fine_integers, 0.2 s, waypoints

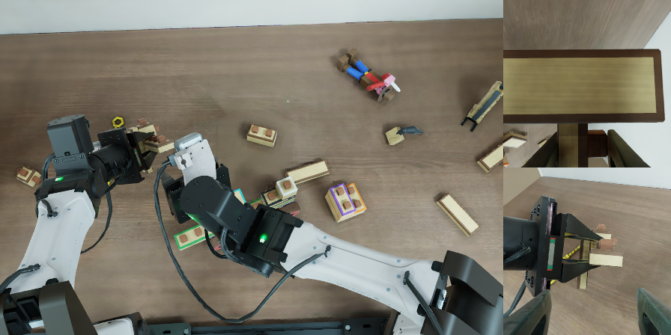R 284 149 219, 71 56 -43, 52 -82 -22, 52. L 372 218 136, 62 -49 -62, 78 25 58, 26. Camera 29 31 896, 35 -1 -94, -3 -100 0
28444,14872,21904,-22700,-4925,-13095,5240,37248,21777,13602,15246,16392,869,2644

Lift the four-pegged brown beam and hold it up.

29621,14919,19481,-23244,-4159,-13223,5344,37069,21163,14892,15234,15899,719,0
